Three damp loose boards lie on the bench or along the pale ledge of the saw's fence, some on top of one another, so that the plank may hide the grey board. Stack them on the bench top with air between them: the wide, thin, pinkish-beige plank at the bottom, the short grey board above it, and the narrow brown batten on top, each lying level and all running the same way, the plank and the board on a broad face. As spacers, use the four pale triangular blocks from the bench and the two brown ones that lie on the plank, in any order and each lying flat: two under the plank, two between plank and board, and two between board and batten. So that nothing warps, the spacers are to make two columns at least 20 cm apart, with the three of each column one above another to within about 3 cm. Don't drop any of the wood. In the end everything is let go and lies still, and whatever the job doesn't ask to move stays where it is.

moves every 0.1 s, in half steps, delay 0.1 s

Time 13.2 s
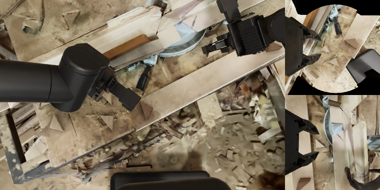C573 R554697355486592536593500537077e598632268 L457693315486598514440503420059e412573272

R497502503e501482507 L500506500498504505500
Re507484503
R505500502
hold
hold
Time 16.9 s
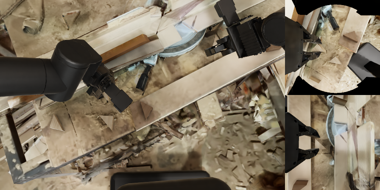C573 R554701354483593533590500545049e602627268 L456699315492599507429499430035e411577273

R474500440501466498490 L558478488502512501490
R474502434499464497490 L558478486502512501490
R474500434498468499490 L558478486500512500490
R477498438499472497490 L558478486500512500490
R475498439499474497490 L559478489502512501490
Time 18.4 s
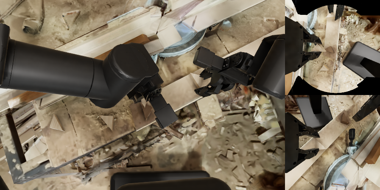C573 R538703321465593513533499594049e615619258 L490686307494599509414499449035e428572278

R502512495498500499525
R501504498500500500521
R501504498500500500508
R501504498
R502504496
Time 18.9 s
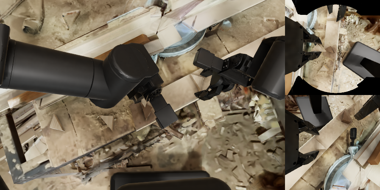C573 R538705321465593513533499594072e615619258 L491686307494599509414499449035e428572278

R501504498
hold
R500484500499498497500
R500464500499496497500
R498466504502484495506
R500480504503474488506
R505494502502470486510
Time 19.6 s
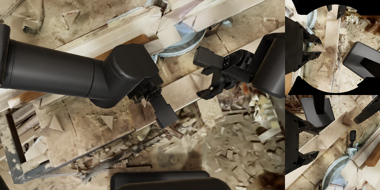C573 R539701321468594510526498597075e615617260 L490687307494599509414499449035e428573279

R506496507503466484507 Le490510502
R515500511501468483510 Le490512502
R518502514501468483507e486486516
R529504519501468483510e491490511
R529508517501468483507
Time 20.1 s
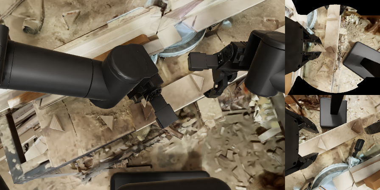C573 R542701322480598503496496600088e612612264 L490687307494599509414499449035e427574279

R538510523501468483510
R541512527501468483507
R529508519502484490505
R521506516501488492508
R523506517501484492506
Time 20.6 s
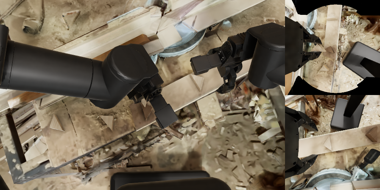C573 R550704327491600501472497596099e610610266 L491686307494599509414499449035e427574279

R527506518501484492505
R522504514501488494500
R515502511500492496500 Le491510500
R511502509500494496500 Le490510502
R511502509500494496500
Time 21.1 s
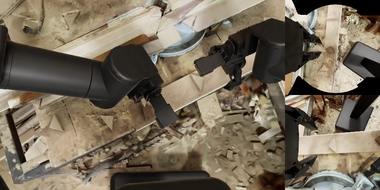C573 R555706330497600500461498592105e609609267 L490686307494599510414499449035e426575279

R511500509500492496500
R513500510502492496500
R511502509502494496500
R508502508
R505498504
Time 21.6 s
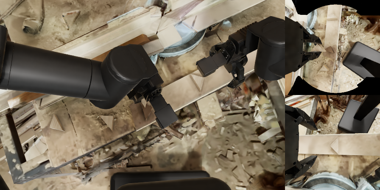C573 R557707332500600501455499590105e608609267 L491686307494599509414500449035e426575279

R501496503
hold
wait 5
R499524502
R498546504
R499556497
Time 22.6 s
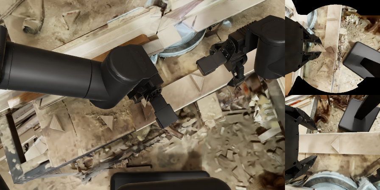C573 R557709333500600501455499589105e608609268 L490686307494599509414499449035e426575279

R501552494
R502530496498500499471
R502514496498500499471
R498502499500500500475
R497502501502500501481
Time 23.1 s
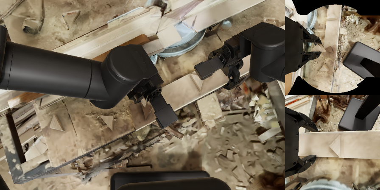C573 R558716332501600500455500589095e605613269 L490686307494599509414499449035e426575279

R497502501502500501481
R497502501500500500481
R497488501
R497476501
R497448501
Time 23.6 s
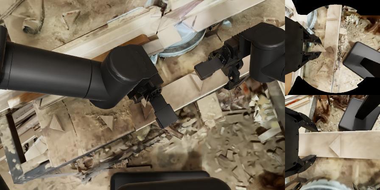C573 R558716332501600500455501589095e606613269 L490686307494599509414499449035e426575279

R499426508
R496444514e516488489
R494470513e508500492
R496492505
R497494503
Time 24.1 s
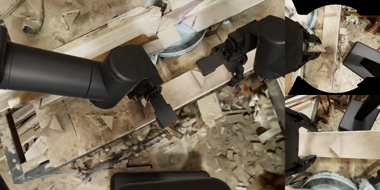C573 R558707332501600500455501589095e608610268 L490686307494599509414499449035e426575279

R498492505
R498492505
R498494504
R498496504
R499496502
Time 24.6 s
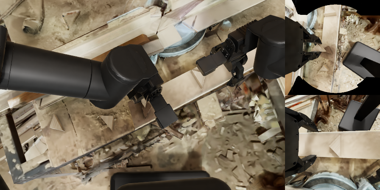C573 R558706332501600500455500589095e608610267 L490686307494599509414499449035e426575279

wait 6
R518500488 L525494509500502500490
R536500477 L547486517500506500490
R549502469 L564486519501508498490
R550504465 L565490520501508498490
R548504465 L567496521498508499490
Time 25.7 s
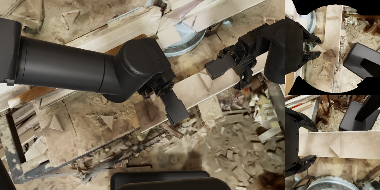C573 R564706328500600500455500590095e614609262 L499684310494599510412500452035e432577281

R550504465 L567500521500508500490e544536519
R548504465 L567508521500508500490e541544520
R549504463 L568516515498508499490
R549504463e533506449 L564522517498508499490
R548504465e532508448 L560528518500510500490
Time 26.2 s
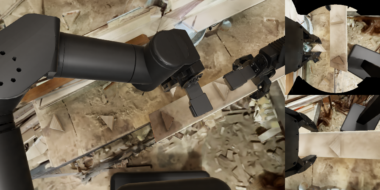C573 R577706320501600501455500589095e622608252 L516686315495599510409499459035e444584285

R541504468 L552542516500508500490e536564514
R535504470 L545552511500508500490e529574513
R519504482 L534562502
R506506492 L524558500
R498506495 L512542503
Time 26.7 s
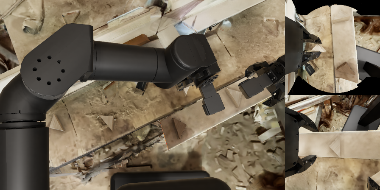C573 R585705314501600501456500590095e627609243 L527697318496599510407500464035e453597288

R498506495 L504534500e499550502
R498506495 L505532498e495550502
R498506495 L504532495
R498504495 L503524499
R499504497 L502516501
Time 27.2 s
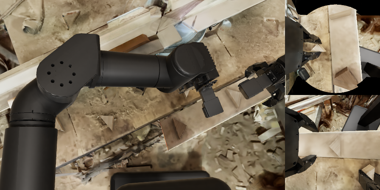C573 R585706314501600500456500590095e627609243 L528705318496599510407499464035e454607288

L503516499e494534499
L502516501e490540498
L502518495
L501514498
L502512501
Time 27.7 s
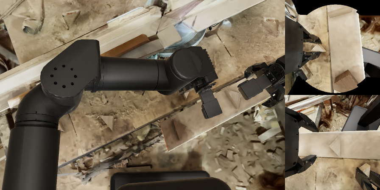C573 R585706314501600500455500589095e627609243 L528709318495599510406499465035e453613288

L502508501500500500524e496520498
L500504500500500500524e495518498
L501502498498498499520
L500500500500500500508
hold
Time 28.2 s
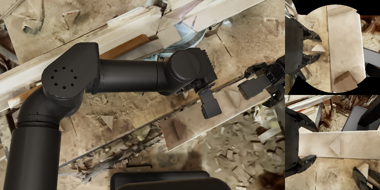C573 R585706314501600500455500589095e627609243 L528710318495599510407499464056e453615287

hold
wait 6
L500474500500496500500
L500450500498490499500
L496444505499480497500
L489456506502472496500
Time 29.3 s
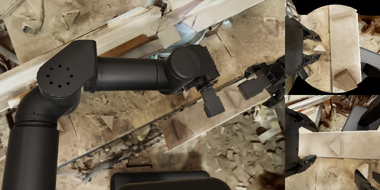C573 R585706314501600500455500589095e627609243 L528704318495599509409499459057e451614288

L469462506499468497500e462504501
L451462507499468497500e450504500
L441468509497472497500
L440468506499478497500
R474498495 L438468512501480498505
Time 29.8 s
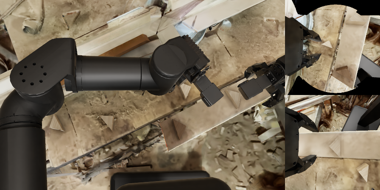C573 R585706314501600500455500589095e626609244 L517695320495600508422501437057e441612288

R446498489 L439470510499482497505
R424496484 L436472511499478497500
R421496485 L435470513499474497500
R424494488 L436470511498472499500
R422494488 L436472511499472497500
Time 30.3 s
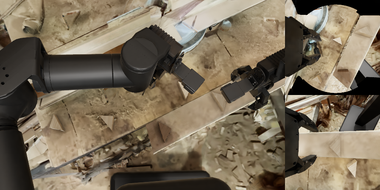C573 R571706311501600500456500590095e624610249 L500689323495600506437501423061e428609286

R423494486e478520530 L437472509499472497500
R423494486e476522531 L434472510499472497500
R421496485501500503490 L436470511501472498500
R421496485 L436472511499472497500
R422494488 L439472510499474497505
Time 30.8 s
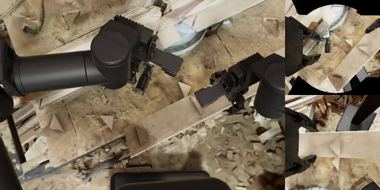C573 R553705308501600500456500590095e617614258 L484682326495600504458502409061e416606282

R422494488 L435472513499472497505e462478481
R422494488 L438472512499474497505e467476481
R423494486 L437472514500474500500
R423494486 L441476509500476500500
R423494486499500502490 L444476508501476498500
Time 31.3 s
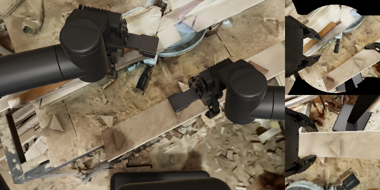C573 R535705305501600501456500590095e606617268 L468676329496600502480502402066e408602277

R423494486 L446480509499476497500
R425494487 L448482510499478497500
R425496487e436524531 L449490511499476497500
R423496486e433524527 L450494509499472497500
R423496486 L455504508499470497500
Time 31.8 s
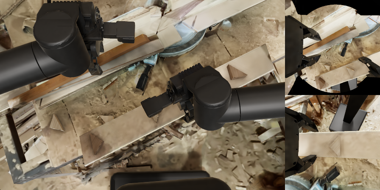C573 R517704302500600500456500590095e591621277 L455672331497600501501501400067e402601273

R424494488500502500490 L457514507499470497500
R424494488 L467524505498472499505
R423494486 L475528502498474499505
R425494487 L485532500499476497500
R425494487 L491532500499480497500
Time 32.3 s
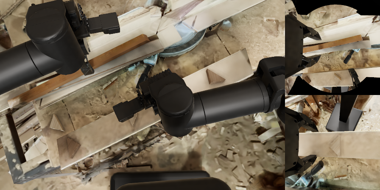C573 R498703298501600500457500590095e573624282 L446676332498600501525501403070e400604272

R429496488 L498530499497484497500e508512506
R436498487 L501524498498488499500e508508506
R454498491 L499514502500492500500
R466506494 L500508500
R474514495
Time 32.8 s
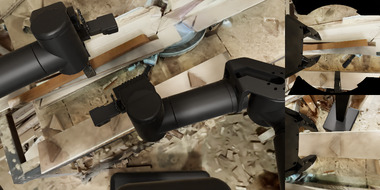C573 R484703296501600500457500590095e558626283 L445682332499600500536500407071e401608273

R477516497
R482514496
R486512496
R493512497
R496512498
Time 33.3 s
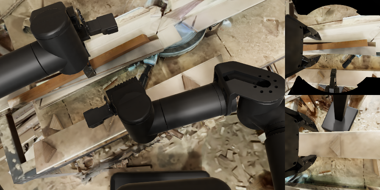C573 R479707295500600500457500590095e554628282 L445682332500600500536500407071e401608273

R500514500
R500514500e501520494
R501512498e501520492 Le501488503
R501510494500502500514 Le501488503
R499502497500502500513 L498496504
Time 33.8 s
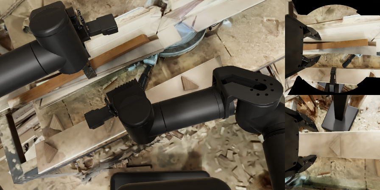C573 R479710295500600501457500590096e554631281 L445683332500600499536499407071e401607273

R498500499500500500511
R501502498498500499506 L503504499
L503502499
R503502497
hold
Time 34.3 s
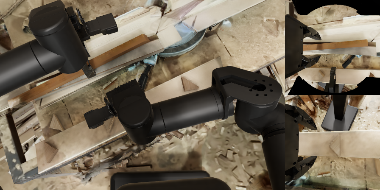C573 R479710296500600501458499591108e553632281 L445682332500600500536500407071e401607273

hold
hold
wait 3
R500470500 L498516499
R500440500 L496532498
R507424510503498503493 L497534497
